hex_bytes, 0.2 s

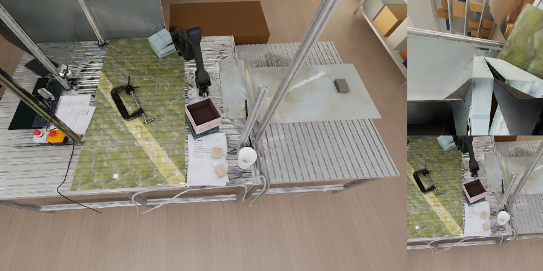R -218 975 1278, -56 12 82, 19 98 -1, 26. Camera 1084, 0 89 45, 100 0 0

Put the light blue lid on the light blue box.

7F7825804827804823C62
